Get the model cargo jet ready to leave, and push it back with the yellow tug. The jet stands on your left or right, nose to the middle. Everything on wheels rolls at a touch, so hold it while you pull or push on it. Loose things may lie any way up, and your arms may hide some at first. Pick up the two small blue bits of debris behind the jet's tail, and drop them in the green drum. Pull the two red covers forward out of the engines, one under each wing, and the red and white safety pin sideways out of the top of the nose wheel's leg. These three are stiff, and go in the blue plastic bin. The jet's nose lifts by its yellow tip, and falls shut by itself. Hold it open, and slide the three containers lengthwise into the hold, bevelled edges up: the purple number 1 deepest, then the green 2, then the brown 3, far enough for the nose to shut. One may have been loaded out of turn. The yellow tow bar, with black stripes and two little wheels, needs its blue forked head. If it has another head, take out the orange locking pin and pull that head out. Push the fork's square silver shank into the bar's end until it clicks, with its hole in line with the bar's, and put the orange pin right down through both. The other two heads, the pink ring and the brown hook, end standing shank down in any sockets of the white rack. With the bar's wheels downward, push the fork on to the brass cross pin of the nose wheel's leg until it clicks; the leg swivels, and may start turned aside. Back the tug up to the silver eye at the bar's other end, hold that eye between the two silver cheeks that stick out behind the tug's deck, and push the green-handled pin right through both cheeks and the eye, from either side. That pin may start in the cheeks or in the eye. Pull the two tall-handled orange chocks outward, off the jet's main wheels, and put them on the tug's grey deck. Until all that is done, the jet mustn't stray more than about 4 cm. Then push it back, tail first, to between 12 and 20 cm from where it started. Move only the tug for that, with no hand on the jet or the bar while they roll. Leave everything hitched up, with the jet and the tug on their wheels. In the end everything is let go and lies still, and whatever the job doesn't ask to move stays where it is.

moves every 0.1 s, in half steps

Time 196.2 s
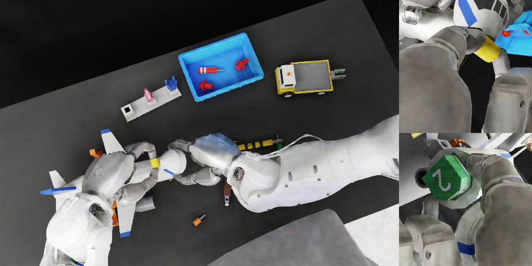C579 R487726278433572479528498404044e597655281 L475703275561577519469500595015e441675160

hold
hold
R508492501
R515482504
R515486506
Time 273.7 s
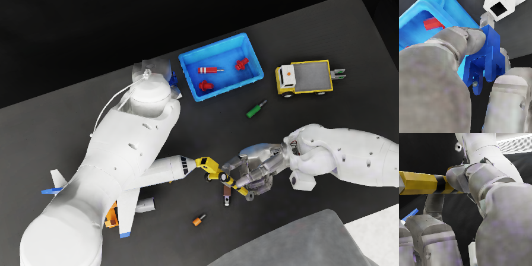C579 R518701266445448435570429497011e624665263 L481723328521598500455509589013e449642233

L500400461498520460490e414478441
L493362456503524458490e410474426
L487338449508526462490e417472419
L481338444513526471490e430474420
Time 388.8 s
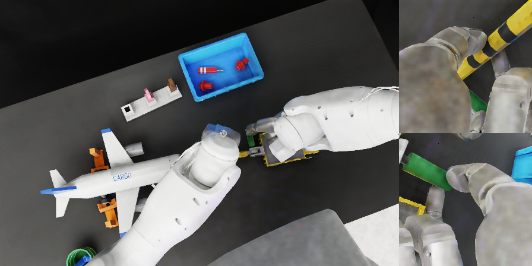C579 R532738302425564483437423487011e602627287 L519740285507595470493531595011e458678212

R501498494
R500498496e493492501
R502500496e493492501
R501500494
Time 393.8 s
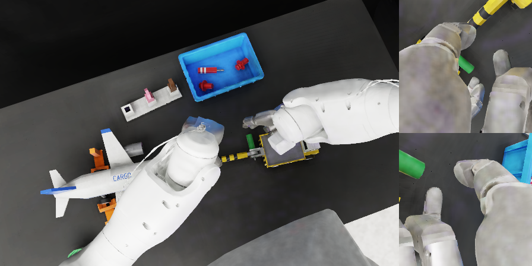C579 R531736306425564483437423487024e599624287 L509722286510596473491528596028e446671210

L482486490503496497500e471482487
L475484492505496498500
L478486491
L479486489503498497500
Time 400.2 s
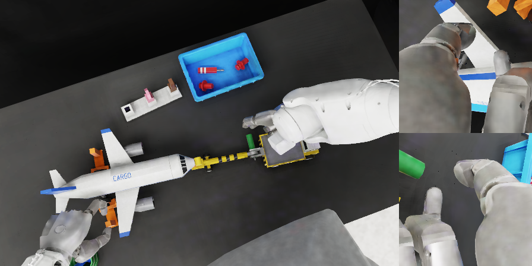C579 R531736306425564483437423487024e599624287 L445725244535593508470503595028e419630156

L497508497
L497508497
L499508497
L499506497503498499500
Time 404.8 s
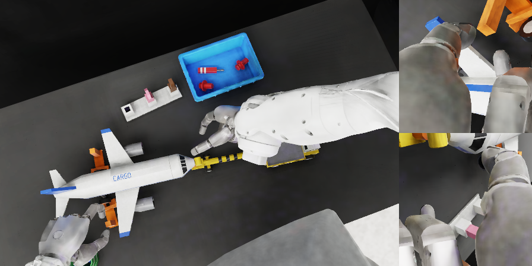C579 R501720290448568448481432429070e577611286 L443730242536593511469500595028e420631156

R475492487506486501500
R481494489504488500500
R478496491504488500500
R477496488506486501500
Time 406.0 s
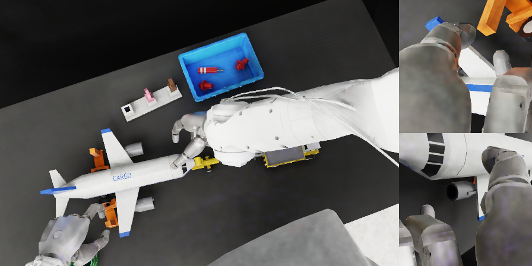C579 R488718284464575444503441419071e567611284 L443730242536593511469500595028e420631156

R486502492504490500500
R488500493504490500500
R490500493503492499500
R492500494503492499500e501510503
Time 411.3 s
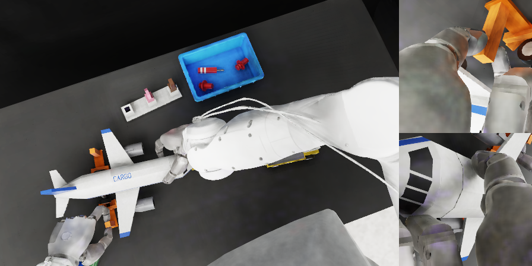C579 R481726276479581445522449417054e562623283 L445737242536592513466500594010e420637158

hold
hold
L503500493
L503500488
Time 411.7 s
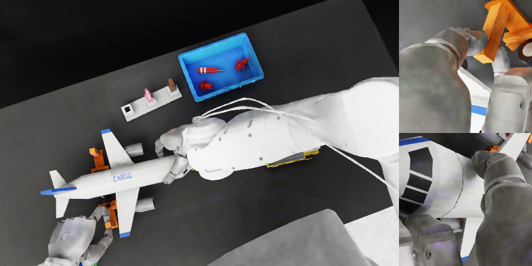C579 R481726276479581445522449417054e562623283 L445737241536592513466500594010e420637158

L504500486
L502500490
L501502492
L502500490
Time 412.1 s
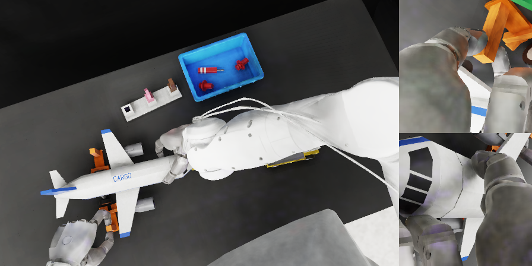C579 R481726276479581445522449417054e562623283 L446737239537592513466500594010e420636157

L502500490
L499500491
L501500492
L501500494
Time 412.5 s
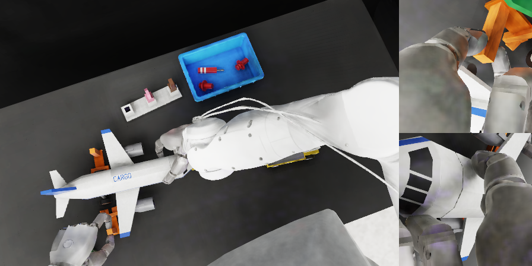C579 R481726276479581445522449417054e562623283 L446737238537592513466500594010e420635156

L500490496
L501478494
L499484497
L497496501
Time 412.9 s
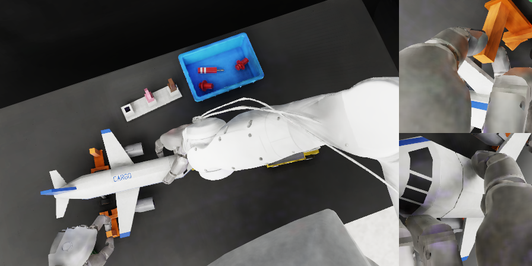C579 R481726276479581445522449417054e562623283 L447734237537592513466501594010e420632155

hold
hold
L496492485498506499500e500486496
L494472449493522495500e500456485
L494458423491532492500e503434484
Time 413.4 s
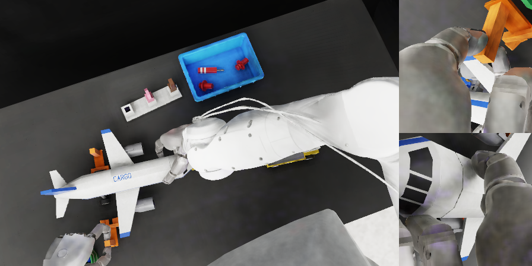C579 R481726276479581445522449417054e562623283 L446730229541591505477504597010e420627154

L494464439492526494500e503446488
L497486471494510498500e501476498
L499498493
hold
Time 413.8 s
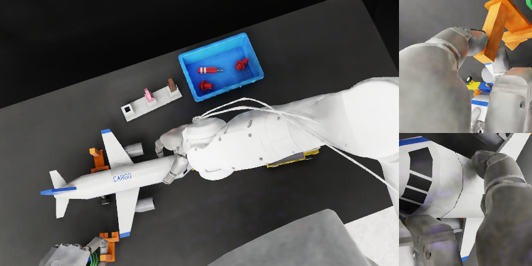C579 R481726276479581445522449417054e562623283 L446727224543590499485508599010e420621153

hold
hold
L506500502501502498500e500502500
L519500506502506496500e499512502
L540502513501510494500e499522502
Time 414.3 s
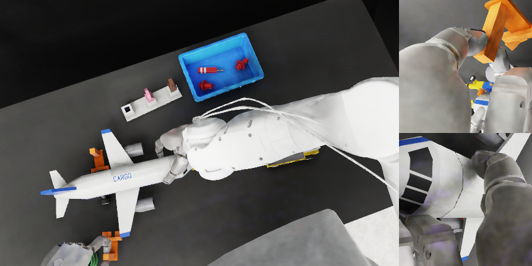C579 R481726276479581445522449417054e562623283 L449727225544590498488508599010e420623153

L560500522500516489500e499534508
L575496528504522486500e496542514
L588494529504526486500e497546523
L596490530503532488500e495546533
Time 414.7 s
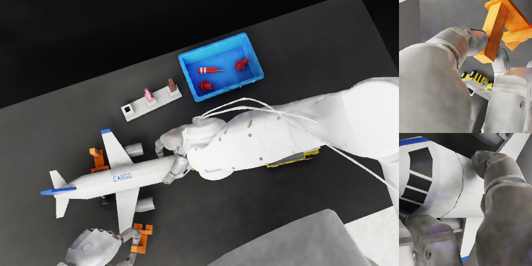C579 R481726276479581445522449417054e562623283 L466727229552585491506507600010e419632157

L599484534504538491500e493542547
L594478534504542495500e493536558
L586474528504544500500e494528565
L577476518503546503500e497520568
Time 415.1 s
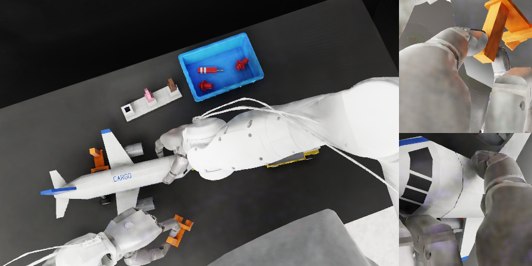C579 R481726276479581445522449417054e562623283 L486723235548584476538505592010e418639169

L562478512503546508500e497510573
L548482505504544511500e498498571
L530484502503540514500e500490565
L518488499502534516500e501484557
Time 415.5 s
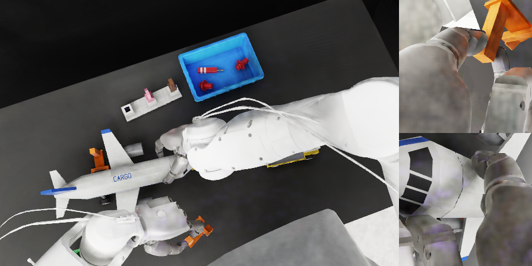C579 R481726276479581445522449417054e562623283 L495720235531588464564509576010e418638183

L509492499501528513500e502484546
L502494501502520512500e503486534
L498498499501512509500e501490518
Le501496507
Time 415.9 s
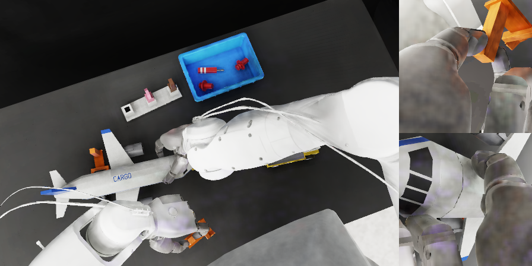C579 R481726276479581445522449417054e562623283 L495719235519590461572513568010e418636190

hold
hold
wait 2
L513518510505502498500e506516511
L547556527516508489500e522554535
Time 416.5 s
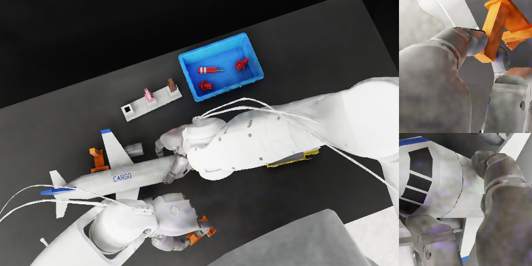C579 R481726276479581445522449417054e562623283 L498722237520591465574510567010e420639192

L582580531521512481500e537584546
L577562518516510483500e535574535
L538524503506504492500e517534512
L509504499
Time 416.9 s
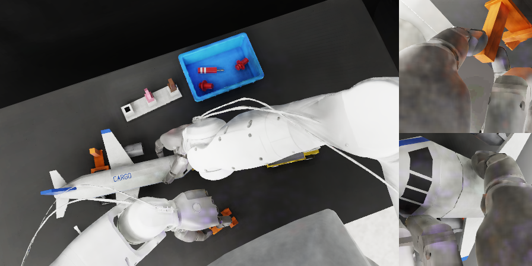C579 R481726276479581445522449417054e562623283 L509732241527592472578497563009e425650198

hold
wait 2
L499508502
L499516502
L501514498
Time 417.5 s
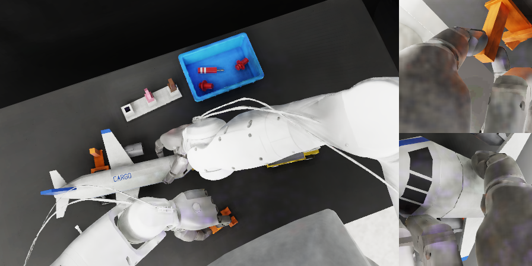C579 R481726276479581445522449417054e562623283 L509734241527592472577497563009e425651198

L501512498e504490521
L500514500498500499500e504486526
L499510506
L501506503
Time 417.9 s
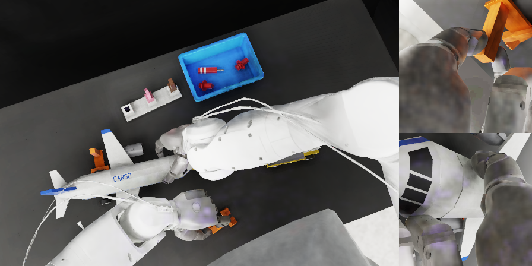C579 R481726276479581445522449417054e562623283 L509737241527592471577497563009e426650201

L500502500501500498523
L501500498501500498523
L500500500500500500511e501494509
Le501492509
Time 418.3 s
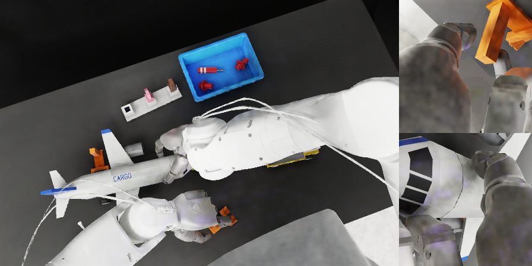C579 R481726276479581445522449417054e562623283 L509737241528592471577496563027e426649202

hold
hold
hold
L499488502
L497476503
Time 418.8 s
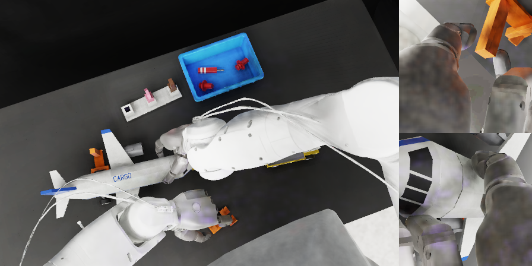C579 R481726276479581445522449417054e562623283 L509735241528592472577496563027e426648202

L495480502
L495484502
L497480503e496478509
L497488501e498480510
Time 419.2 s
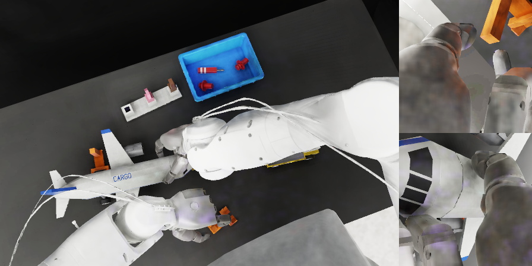C579 R481726276479581445522449417054e562623283 L508731241528592471577496563027e424645202

L498496504
hold
hold
L491488505499498502500e495492496
L469456517497490507500e483472478
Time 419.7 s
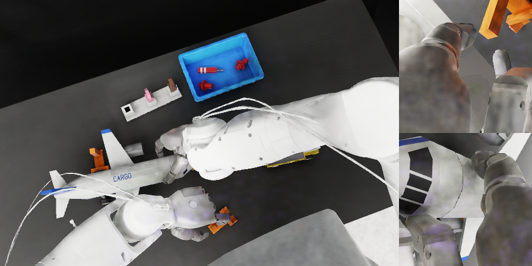C579 R481726276479581445522449417054e562623283 L506728242527592471576498565027e423642200

L442418527495482511500e470450452
L428386526493478512500e467438431
L426368514493478512500e471436416
L436364496495478511500e479444406
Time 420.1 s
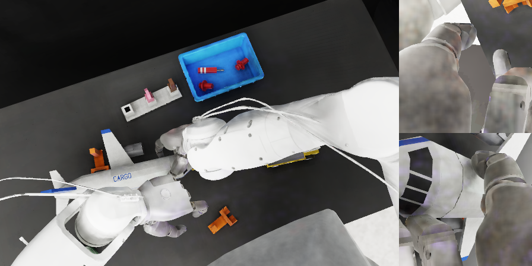C579 R481726276479581445522449417054e562623283 L493703246523593470565508576027e417631187

L451376481496482509500e489456410
L466404477496486505500e497472427
L483444484497492503500e500486454
L493480495e500496485
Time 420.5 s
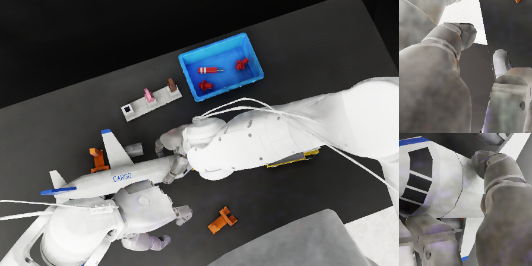C579 R481726276479581445522449417054e562623283 L487686242523593470558512580027e416625173

L498496499
hold
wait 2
L491506511501496503500e499502502
L470524544503484508500e500506515
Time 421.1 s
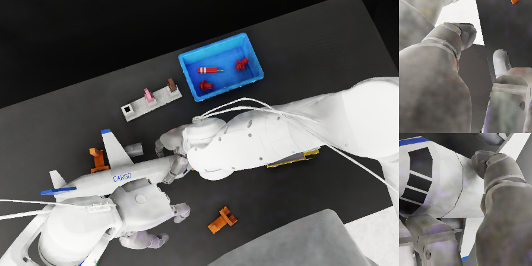C579 R481726276479581445522449417054e562623283 L485687245522593471555513583027e416626175

L444548585505470518500e499514532
L419566613507458525500e502526546
L401582623506450527500e505536554
L389592622507446529500e510546557
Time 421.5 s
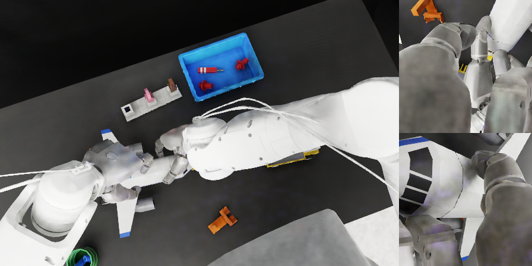C579 R481726276479581445522449417054e562623283 L465702270511598483520515597027e417632184

L381596610506444531500e516554555
L382600586503444529500e520560550
L392596558500450526500e524562541
L410586531497456523500e523556532
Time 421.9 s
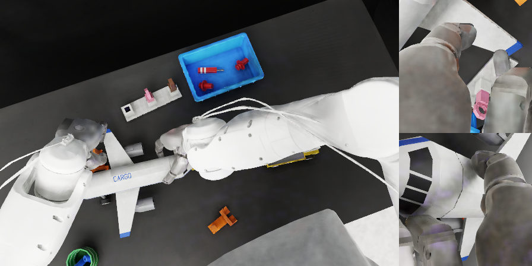C579 R481726276479581445522449417054e562623283 L439722287496599486476512596027e421643194

L434570513495466517500e521544522
L463542504496482509500e514526513
L491516501498494504500e505510504
hold
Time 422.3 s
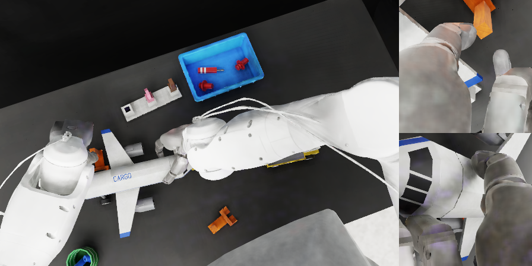C579 R481726276479581445522449417054e562623283 L432730288491598483464513592027e424649196

hold
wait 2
L499506497500502500495
L499510497500504500495
L499510497
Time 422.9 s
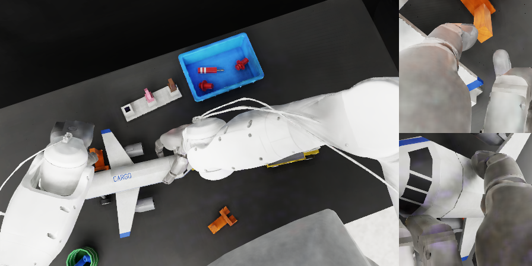C579 R481726276479581445522449417054e562623283 L432731288491598483465513593025e424649196

L501510498502502501500
L501510498502504501500
L501510498
L501508498
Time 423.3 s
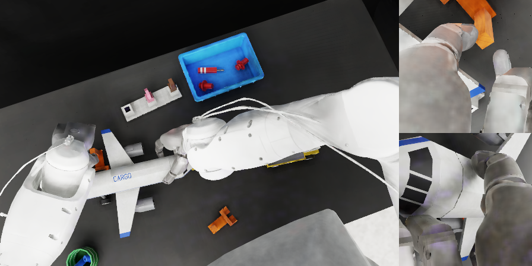C579 R481726276479581445522449417054e562623283 L432733288490598484467512594025e424650196

L500506500500502500500
L498506499
L501506498500502500500
L501506498500504500500
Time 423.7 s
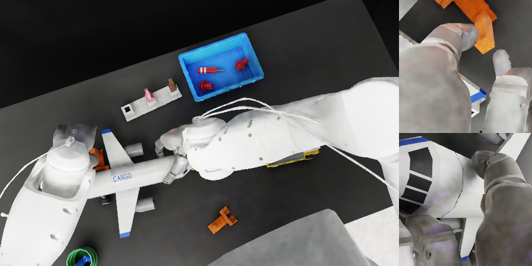C579 R481726276479581445522449417054e562623283 L432734287490598484468512594025e424650196

L500506500
L500506500
L501508498501502498500
L501508498
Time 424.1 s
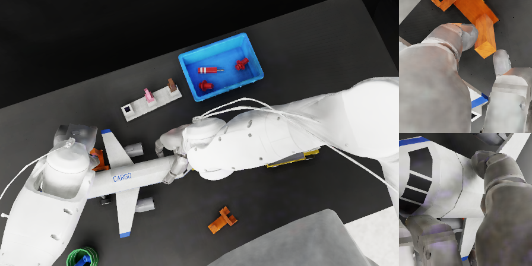C579 R481726276479581445522449417054e562623283 L432736287490598485470512595025e424650196

L501506498500502500500
L500506500
L500504500
L500502500500502500495
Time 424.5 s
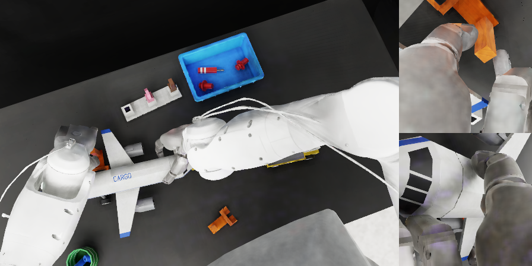C579 R481726276479581445522449417054e562623283 L432737287490598484471512595023e424650196

L500500500500502500495
L500500500500500500495
L500500500500500500495
L500500500500500500495
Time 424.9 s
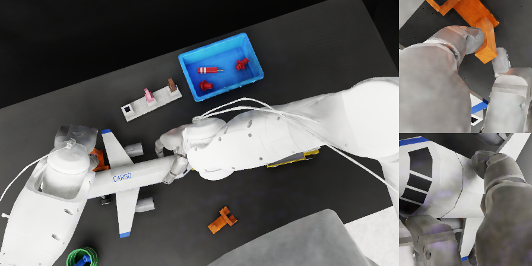C579 R481726276479581445522449417054e562623283 L432737287490598484471512595014e424650196

L500500500500500500495
L500500500500500500495
L500500500500500500495
L500500500500500500495
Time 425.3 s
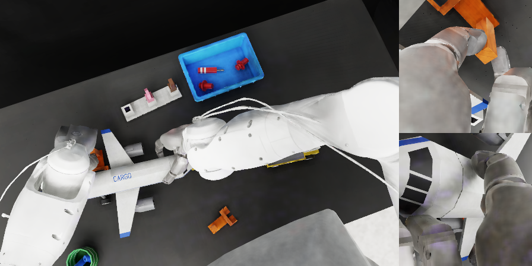C579 R481726276479581445522449417054e562623283 L432737287490598484471512595011e424650196

L500500500500500500495
L500500500500500500507
hold
hold
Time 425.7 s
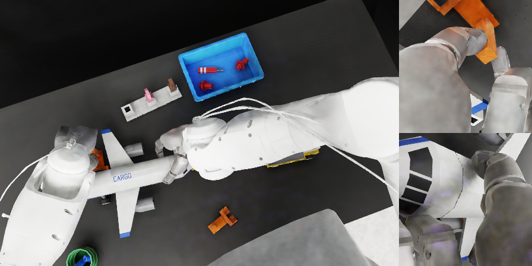C579 R481726276479581445522449417054e562623283 L432737287490598484471512595011e424650197

hold
L499500506
L498500510
L497500512
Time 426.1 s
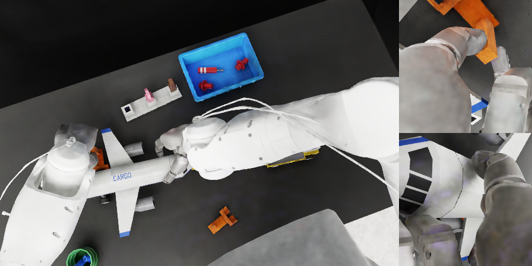C579 R480726276479581446522449416054e562623283 L432737288490598484471512595011e425651198

L498500510
L499500508
L497500507
L497500507
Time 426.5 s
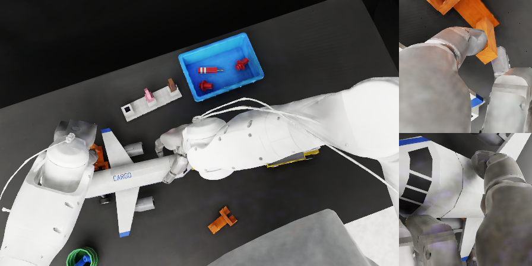C579 R480726276479581445522449416054e562623283 L431737290490598484471512595010e426651199

L497500507
L499500508
L499500508
L499500506
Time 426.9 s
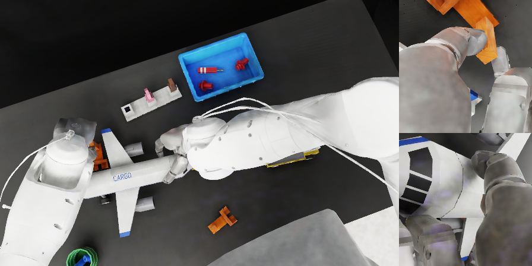C579 R480726276479581445522449416054e562623283 L431737291490598484471512595010e426651201

L499500506
L499500506
L498500506
L498500506
